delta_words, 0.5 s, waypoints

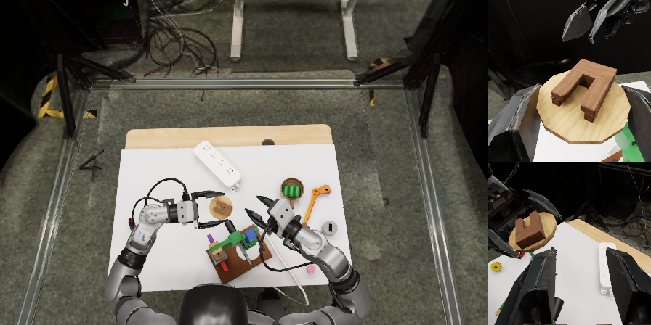R 20 834 231, -76 22 61, 63 7 77, 38. L -60 853 231, 99 8 15, 13 26 -96, 59. Camera 1196, -1 92 38, 100 1 0

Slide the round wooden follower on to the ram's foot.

R right 4 away 8 tipaway 19 cw 7 tipright 12 open 5 L up 3 near 1 cw 1 tipright 1 close 41
